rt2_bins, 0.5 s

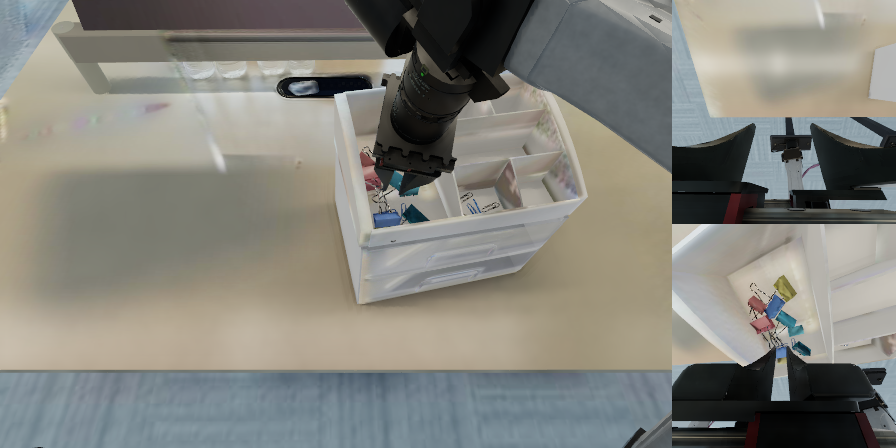R 327 -78 199, 35 3 -94, -19 -98 -10, 16. L 269 352 312, 47 -1 -88, -1 -100 1, 87. Camera 53 -4 550, 52 -1 -85, -1 -100 0

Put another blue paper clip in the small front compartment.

0 121 128 120 114 148 160 255 128 128 128 128 128 128 0
